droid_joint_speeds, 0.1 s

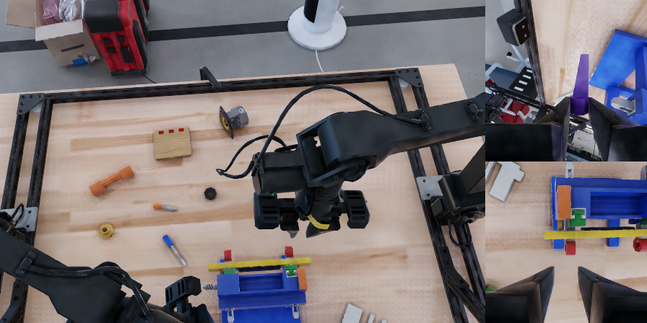R joints 5 98 90 -73 -13 97, -69 -118 191, -23 14 -96, 3 99 13, 24. L joints -32 106 80 -26 -9 139, -230 32 152, -18 -60 -78, 95 11 -30, 17. Camera -271 -10 904, 44 -3 -90, -8 -100 -1

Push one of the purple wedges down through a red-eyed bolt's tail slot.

[0.00, 0.00, 0.00, 0.00, 0.00, 0.00, 0.70, -0.01, -0.48, -0.73, 1.24, -0.62, 0.90, 1.00]
